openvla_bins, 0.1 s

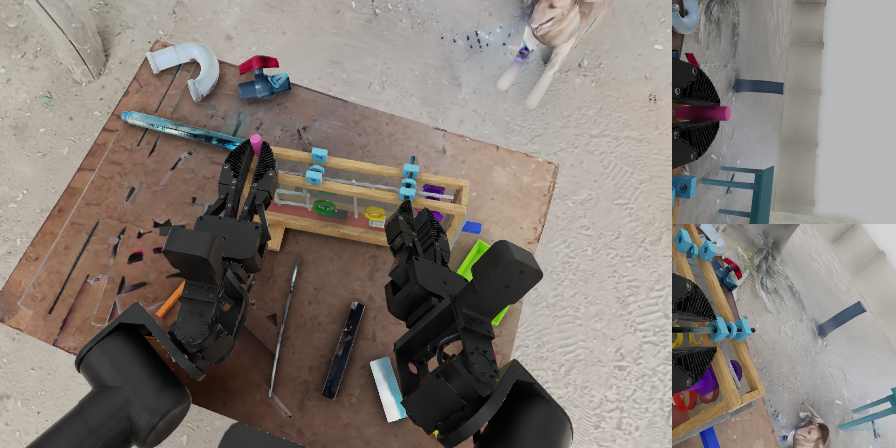R 97 -10 710, -4 -67 74, 85 37 38, 22. L -103 -92 730, 20 -90 38, 98 16 -14, 13. Camera 845, 0 -39 -92

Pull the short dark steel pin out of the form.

128 126 129 128 128 128 51 128 128 128 128 128 128 0
